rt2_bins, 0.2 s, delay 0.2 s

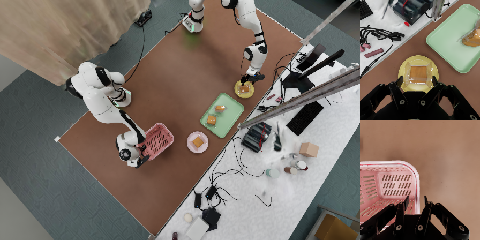R 476 -746 139, -1 5 -100, -14 -99 -5, 51. L 782 300 105, 26 -23 -94, -66 -75 0, 89. Camera 724 -554 1405, -14 16 -98, 75 66 0

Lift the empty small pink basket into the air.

0 128 128 128 128 128 128 236 116 118 142 129 133 139 0
